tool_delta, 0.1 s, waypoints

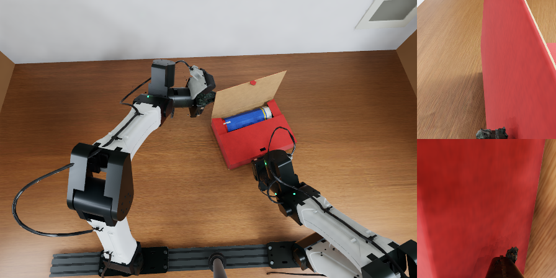R 149 751 215, -25 75 61, 27 66 -70, 0. L 23 620 384, 91 34 23, 24 0 -97, 0. Camera 797, -1 93 37, 100 1 0

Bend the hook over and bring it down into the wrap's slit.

R505492500502503501500 L512508502493486501500
